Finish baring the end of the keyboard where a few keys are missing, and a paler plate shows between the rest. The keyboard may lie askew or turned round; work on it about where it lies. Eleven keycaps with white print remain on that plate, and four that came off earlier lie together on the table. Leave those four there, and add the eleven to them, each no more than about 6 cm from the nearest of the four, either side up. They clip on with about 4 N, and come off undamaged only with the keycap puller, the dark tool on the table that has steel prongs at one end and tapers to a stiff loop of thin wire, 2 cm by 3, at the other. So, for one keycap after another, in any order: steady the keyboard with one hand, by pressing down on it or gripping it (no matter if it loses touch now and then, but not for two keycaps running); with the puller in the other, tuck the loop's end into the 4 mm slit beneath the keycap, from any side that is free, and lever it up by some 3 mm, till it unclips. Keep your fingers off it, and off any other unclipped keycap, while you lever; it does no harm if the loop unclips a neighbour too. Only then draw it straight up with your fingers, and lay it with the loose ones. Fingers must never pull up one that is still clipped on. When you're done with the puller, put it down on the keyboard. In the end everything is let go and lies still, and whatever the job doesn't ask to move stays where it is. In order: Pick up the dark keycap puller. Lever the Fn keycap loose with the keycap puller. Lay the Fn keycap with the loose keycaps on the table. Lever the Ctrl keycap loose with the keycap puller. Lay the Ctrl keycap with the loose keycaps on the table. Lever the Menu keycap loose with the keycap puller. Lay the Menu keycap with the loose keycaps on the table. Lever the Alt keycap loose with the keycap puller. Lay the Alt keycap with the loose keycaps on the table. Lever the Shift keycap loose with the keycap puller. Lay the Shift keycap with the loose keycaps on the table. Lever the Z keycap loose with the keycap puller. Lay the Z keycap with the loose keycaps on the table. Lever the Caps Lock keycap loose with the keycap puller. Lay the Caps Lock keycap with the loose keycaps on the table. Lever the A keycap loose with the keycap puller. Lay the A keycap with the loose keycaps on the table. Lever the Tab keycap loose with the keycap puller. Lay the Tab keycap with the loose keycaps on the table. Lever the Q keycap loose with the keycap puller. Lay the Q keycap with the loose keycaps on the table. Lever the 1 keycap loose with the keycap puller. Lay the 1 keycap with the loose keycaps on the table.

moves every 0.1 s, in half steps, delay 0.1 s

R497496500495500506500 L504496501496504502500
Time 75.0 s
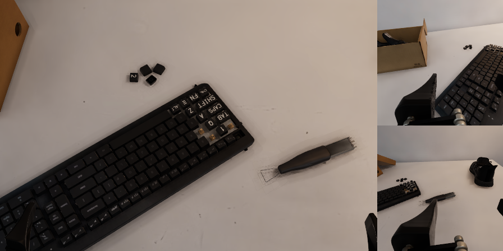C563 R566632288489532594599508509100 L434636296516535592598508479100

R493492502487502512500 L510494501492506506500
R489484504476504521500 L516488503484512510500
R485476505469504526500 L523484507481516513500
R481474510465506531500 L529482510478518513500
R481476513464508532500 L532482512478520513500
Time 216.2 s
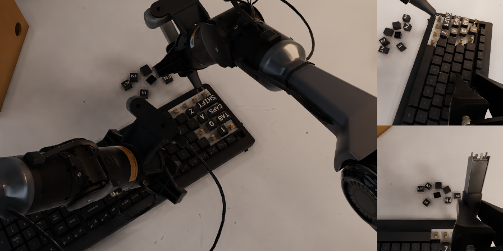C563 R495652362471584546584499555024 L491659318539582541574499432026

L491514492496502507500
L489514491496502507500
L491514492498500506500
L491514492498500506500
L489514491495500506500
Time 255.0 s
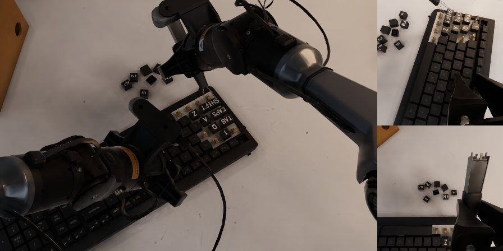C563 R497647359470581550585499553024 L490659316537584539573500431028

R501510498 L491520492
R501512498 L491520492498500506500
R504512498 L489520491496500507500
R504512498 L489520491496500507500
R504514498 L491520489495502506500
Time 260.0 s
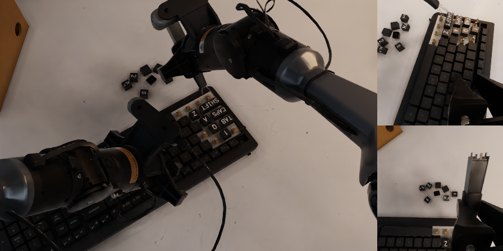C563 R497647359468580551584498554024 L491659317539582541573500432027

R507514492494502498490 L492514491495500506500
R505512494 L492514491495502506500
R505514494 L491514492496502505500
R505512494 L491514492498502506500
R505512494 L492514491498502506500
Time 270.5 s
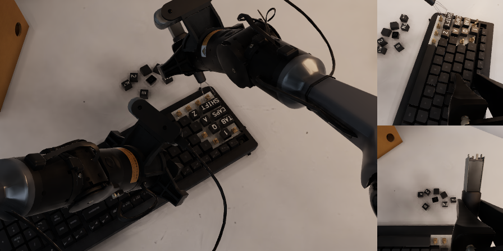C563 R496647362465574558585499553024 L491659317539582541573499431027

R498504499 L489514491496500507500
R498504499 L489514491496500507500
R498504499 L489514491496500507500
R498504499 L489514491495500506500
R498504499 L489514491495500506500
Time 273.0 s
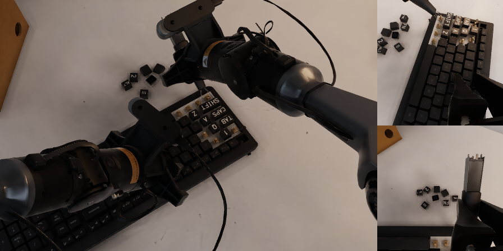C563 R496651361464573559585499553024 L491659317539582541573499431027

R502504494 L491514492498500506500
R504504495 L491514492495500506500
R504504495 L490514494495500506500
R503504497 L490514494496502505500
R503504497 L491514492496500505500
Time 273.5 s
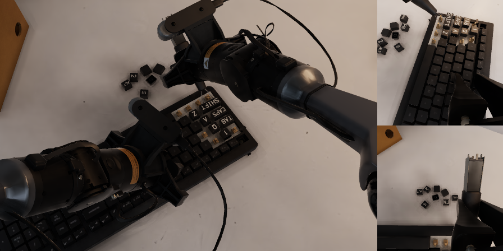C563 R496651361464572559585499553024 L491659317539582541573499431027

R503504497 L491514492498500506500
R503504497 L489514491496500507500
R503504497 L489514491496500507500
R501504498 L490514494496500505500
R501504498 L488514492496500505500
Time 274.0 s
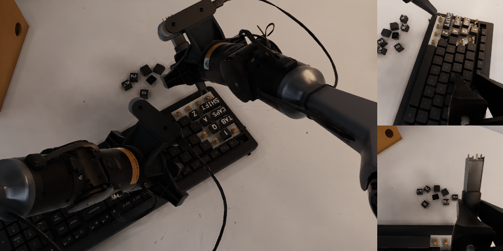C563 R496651361464572559585499553024 L491659317539582541573500431027

L489514491495500506500
L491514492498500506500
L490514494498500506500
L488514492495500506500
L489514491495500506500
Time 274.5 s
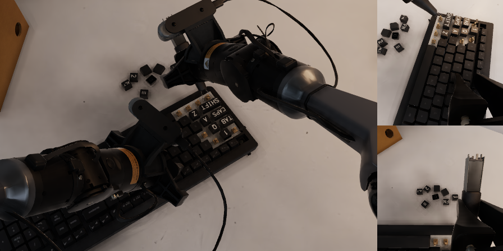C563 R497651361464572559585499553024 L491659317539582541573500431027

L491514492495500506500
L488514492496500507500
L488514492498500506500
L489514491498500506500
L489514491496500507500
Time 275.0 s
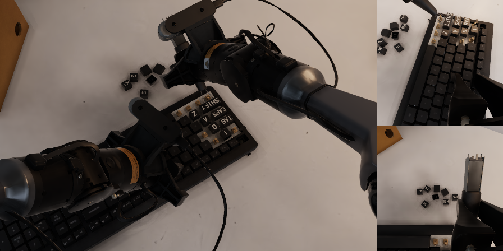C563 R497651361464572559585499553024 L491659317539582541573499431027

L490512494496500505500
L488514492495500506500
L489514491495500506500
L489514491495500506500
L488514492496500507500
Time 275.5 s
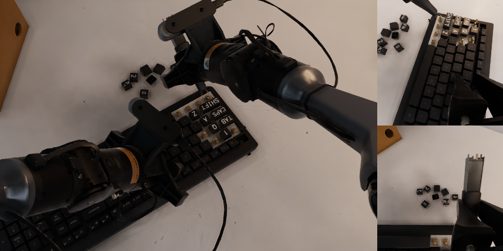C563 R497651361464572559585499553024 L491659317539582541573499431027

L488514492496500507500
L488514492496500507500
L488514492496500507500
L488514492498500506500
L488514492496500507500
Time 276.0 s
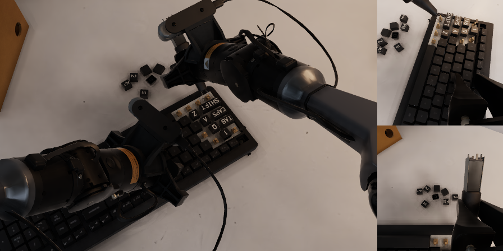C563 R497651361464572559585499553024 L491659317539582541573499431027

L488514492496500507500
L488514492495500506500
L488514492495500506500
R500500500 L488514492496500507500
R500498500 L488514492496500507500
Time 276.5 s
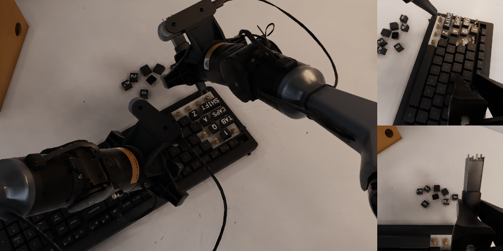C563 R497651361464572559585499553024 L491659317539582541573499431027

R500496500 L488514492496500505500
R500494500 L488514492498500506500
R500490500 L488514492495500506500
R500486500 L490512494496500505500
R500484500 L490514494498500506500
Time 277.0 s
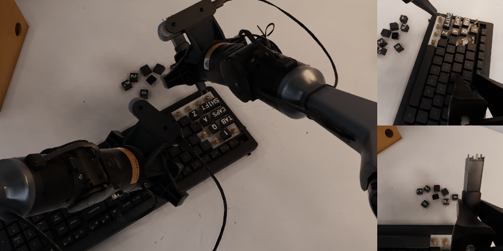C563 R497651361464573559585499553024 L491659317539582541572499431027

R499480502 L488514492496500507500
R499478502 L488514492495498506500
R500476500 L488514492495500506500
R500476500 L488514492495500506500
R499476502 L488514492495500506500
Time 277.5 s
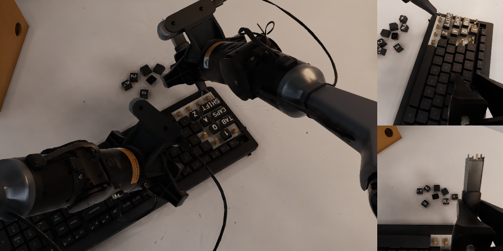C563 R497651361464573558585499553024 L491659317540582541572499431027

R497476500 L488514492498498506500
R497476500 L487514494498498506500
R499476502 L487514494496498505500
R499476502 L488514495495500506500
R497482503505500504490 L488514495495500506500
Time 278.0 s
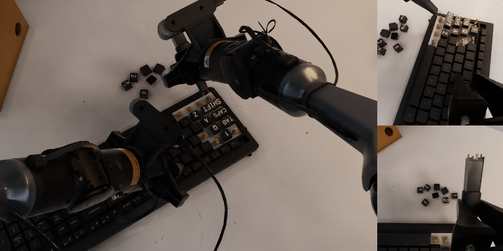C563 R497650360465574558585499553024 L492659317540582541572499431027

R496490505 L487514494496500507500
R496494505 L487514494496500507500
R496494505 L487514494496498507500
R497494503 L487514494496500507500
R497494503 L487514494496498507500
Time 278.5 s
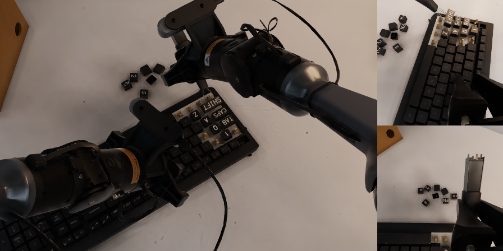C563 R497649360465574558585499553024 L492659317540582541572499431027

R497494503 L487514494495498506500
R497496503 L487514494495498506500
R497496503 L487514494496500507500
L487514494496500507500
L487514494496500507500
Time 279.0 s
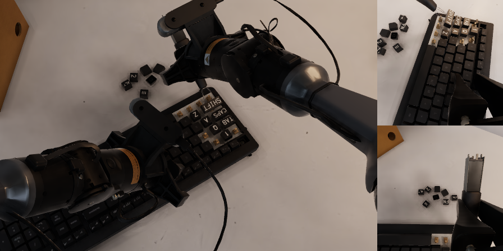C563 R497649360464573559585499553024 L492659317540582541572499431027

L487514494495498506500
R500498500 L487514494495498506500
R500494500 L487514494498500506500
R500492500 L487514494496500507500
R501492498 L487514494496500507500
R501492498 L487514494496500507500
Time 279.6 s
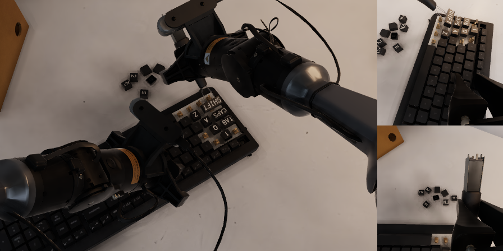C563 R497648360464572559585499553024 L492659317540582541572499431027

R503492497 L487514494495498506500
R503496497500500500490 L487514494495498506500
R503496497 L487514494496500507500
R503500497 L487514494496500507500
R503502497 L487514494496500507500
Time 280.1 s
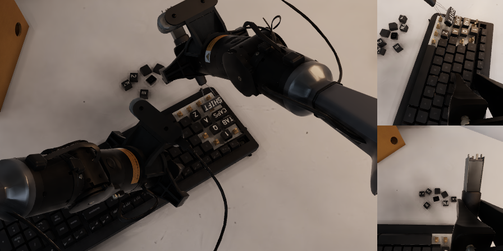C563 R497646360463571560585499553024 L492659317540582541572499431027

R503504497 L487514494496498505500
R503504497 L487514494496498505500
R501504498 L487514494495498506500
L488512495498500506500
L487514494496500507500
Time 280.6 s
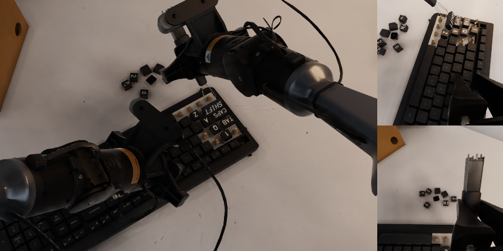C563 R497646360463571559585499553024 L492659317540582541572499431027

L487514494496498507500
L487514494496500507500
L487514494495498506500
L487514494495498506500
L487514494496500507500
L487514494498500506500
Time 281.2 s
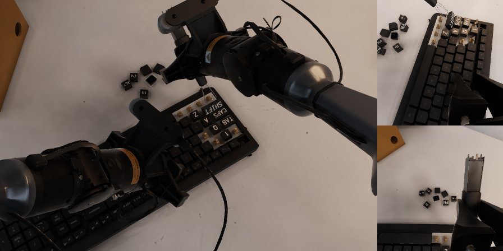C563 R497646360463572559585499553024 L492659317540582541572499431027

L487514494496500507500
L488512495495500506500
L490508496495498506500
L490506496496500507500
L491504498498498506500
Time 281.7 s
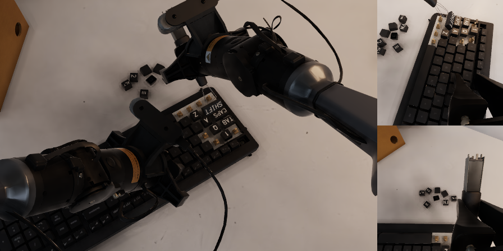C563 R497646360463572559585499553024 L492659317540582540572499431027

R499490504 L491502498498498506500
R498482506502500501490 L493500499496498505500
R504476517503502503490 L493496502498500506500
R512472529505506504490 L496494502
R538474542504512501490 L496492505
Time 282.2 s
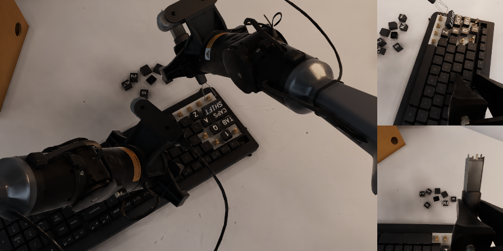C563 R497645361463572559585499553024 L491659317538583540572500431027

R561482549502516501490 L496488505
R568492544502516501490 L499486504
R574496544500516500490 L500482506
R575496542500516500490 L502480507
R570496538502516501490 L503478508
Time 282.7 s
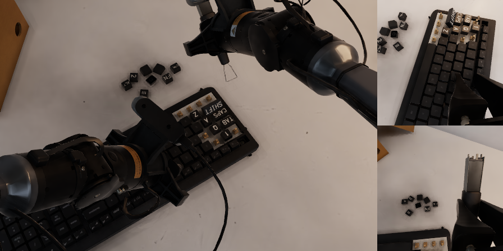C563 R508642369469571563590499544024 L491659316536585538572501431027

R573496538502516501490 L505472512502508504518
R576498538502518501490 L510468516505518510518
R572498534502516501490 L513464519506524511510
R574500534502516501490 L517466523509526511500
R580502533500518500490 L520464528509528511500
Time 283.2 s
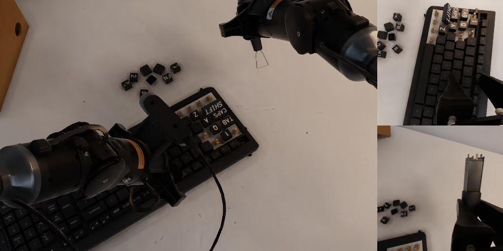C563 R523641376476571567594500534024 L490659316532589533564506424045

R574502531501516498490 L520462531511524509500
R548502521500510500490 L524462537511528509500
R523504513 L527460539512532511500
R508504507 L530460545514538515500
R502506504 L530458545514540515500
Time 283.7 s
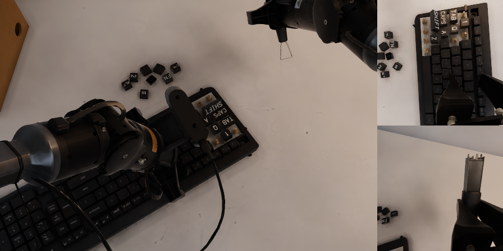C563 R534641380481571568596500527024 L492658318526593527544513411045

R502506504 L528458546514540515500
R502506504 L528458546515540516500
R502504504 L528460546515540516500
L528460546515542516500
L531460543515542516500
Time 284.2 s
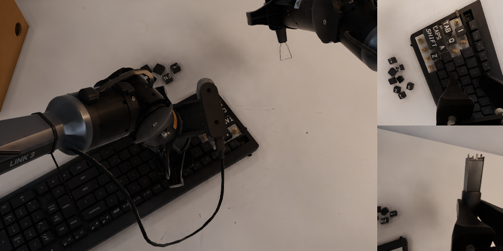C563 R534642380481571568596500527024 L495658323517596522515519403045

L531460543515544516500
L531460543514544518500
L531462543514544518500
L531462541514544518500
L531462541515542516500
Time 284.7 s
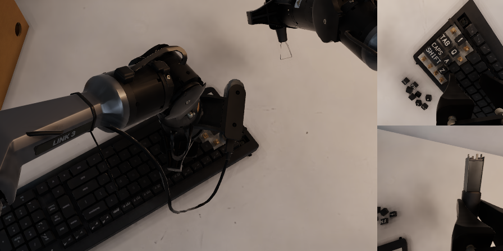C563 R534642380481571568596500527024 L498658328506598520482521404045

L530462542515542516500
L530462542515542516500
L530462542514544518500
L531462541514544518500
L531462541514544518500
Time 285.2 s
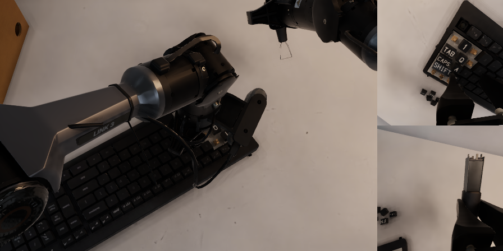C563 R534642380481571568596500527024 L501658333496597522451517415045

L529462539515542516500
L525462532512530508500
L523464531512526505500
L523464531512526505500
L523466531512528508500
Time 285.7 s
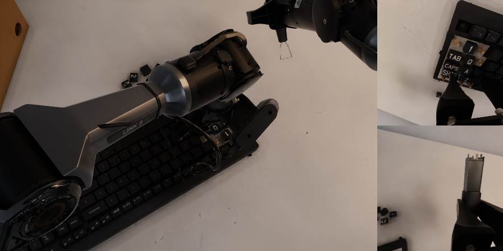C563 R534642380481571568596500527024 L504658337489596526430511429045

L523470531512528508500
L523474528511528509500
L522472530512528508500
L520468526511520502500
L518468522511512496500
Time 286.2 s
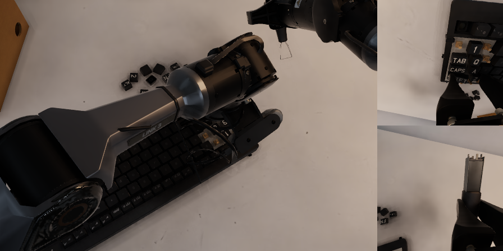C563 R534642380481571568596500527024 L505659340483594530418503444045

L515470519509506492500
L515470519508504491500
L515470519508502491500
L515470519508502491500
L512472516508502491500
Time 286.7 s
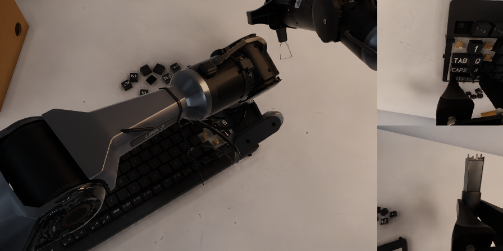C563 R534642380481571568596500527024 L506659340483594531416502446045

L509476514507500492500
L505480510505500494500
L503482505
L502486504
L500492503
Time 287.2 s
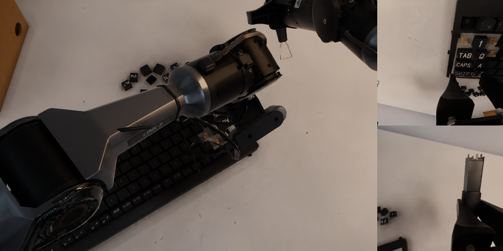C563 R534642380481571568596500527024 L507657342486593533415506447045

hold
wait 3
R507498501501502498490 L498500499498492496495
R513498503503504500490 L498500499498484493495
R524498506502506501490 L497500497495470488495
R533496508503506500490 L497500495492460482495
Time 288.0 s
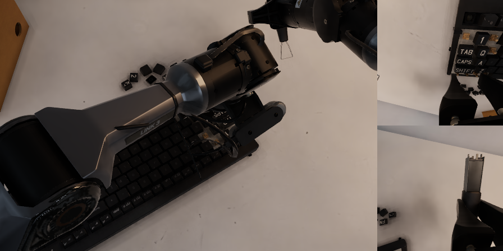C563 R535642381482571568597500525024 L507656343487593534417508444040

R535498509501506498490 L495504493492458479495
R529500507501506498490 L494508489490460484495
R523500504 L494506489491466486495
R514500502 L496506489492476491495
R509502502 L496504489492472488495
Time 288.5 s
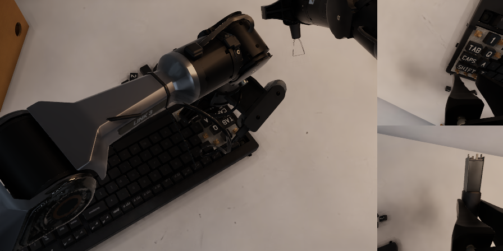C563 R541641382485571569598499521024 L507656344490595529434515426031

L496502489490464484500
L495504488489456482500
L495506488487452481500
L495506488487450481500
L498504487489450479500
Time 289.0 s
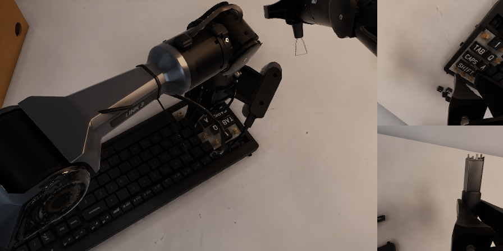C563 R541641382486571569598499521024 L506656343494597524456519412028

L498504487489450479500
L496506486486452480500
L496508486486452480500
L499508489486452480500
L502508489489452479500
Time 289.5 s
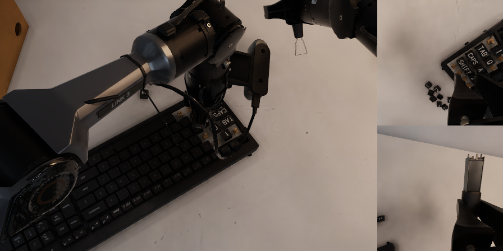C563 R541641382485570570598499521024 L504655343500599517489517402028

L502508489489452479500
L501508490487450478500
L502508491487450478500
L501508493486450480500
L501508493487452481500
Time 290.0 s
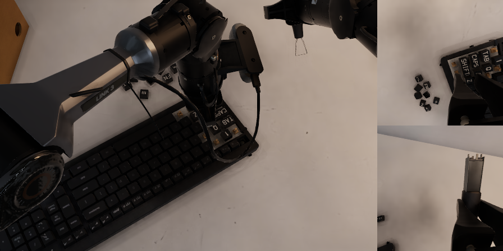C563 R542642382485570570598499521024 L504655342508599513523511403028

L501506493487452481500
L501506493489452479500
L501506493490466484500
L504506493492480491500
L504506493494490495500
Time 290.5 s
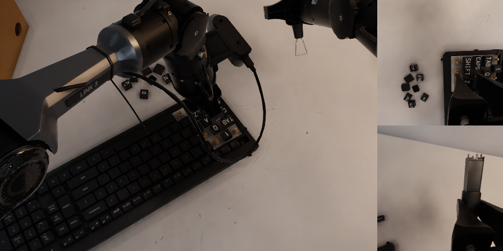C563 R542642382485570570598499521024 L503656342515598511549502413028

L505506491497494497500
L504506493
L504506493
L505504494
L504502495
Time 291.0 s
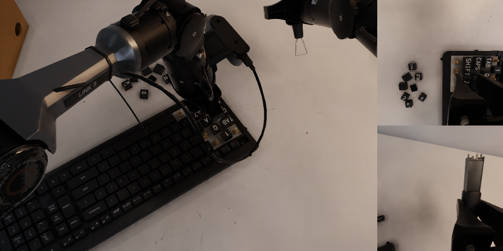C563 R542642382485570570598499521024 L503656342515598510552501415028

L503502497
hold
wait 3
L519504506
L530508511501502498500
L535510512
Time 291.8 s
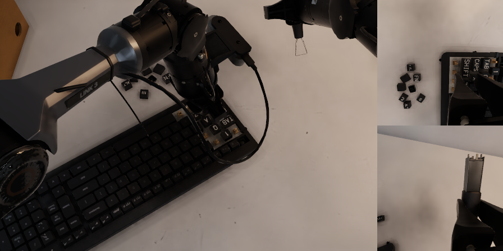C563 R542642382485570570598499521024 L505656342517598511552500415028

L519522506
L506528500495500503500
L498524499493500505500
L498518499495500503500
L497512500
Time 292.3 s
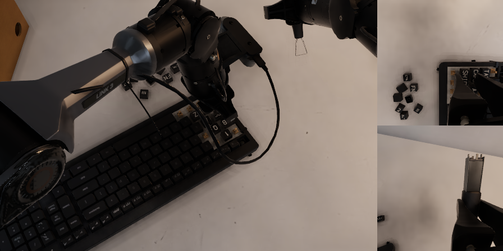C563 R542642382485570570598499521024 L508659343517598510552500415028

L497508500
L496508502
L494510500
L496508499497500503495
L496506502499500502495
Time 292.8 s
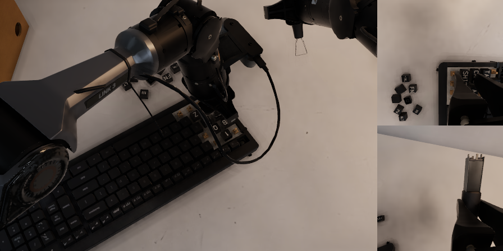C563 R542642382485570570598499521024 L509659343517598509552499415027

L496504502499500502495
L496502502502500501495
L497502500502500501495
L497502500500500500495
L497502500500500500495
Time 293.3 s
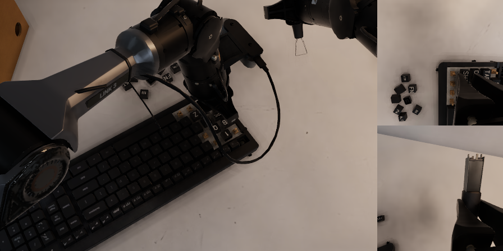C563 R542642382485570570598499521024 L508659343517598509552499415018

L497502500502500501495
L500502500500500500495
L500502500500502500495
L500502500500502500495
L500502500500502500508
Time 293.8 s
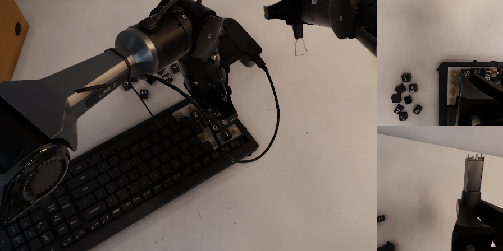C563 R542642382485570570598499521024 L508659343516598509552499415014

L500496500
L502490501501500498500
L503488503
L505486504
L505484504504500498500
L505482504
L505480504
L505478504
L505478504
L505476504
L505474504
L505472504
L505472504
L505474504
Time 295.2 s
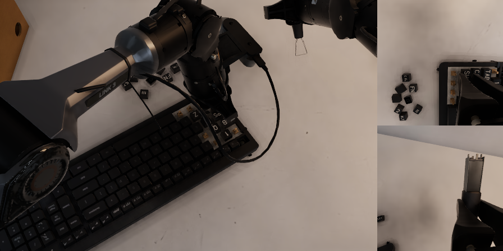C563 R542642382485570570598499521024 L508659343516598509552499415014

L505474504
L505474504
L505478504
L504486501
L503494500
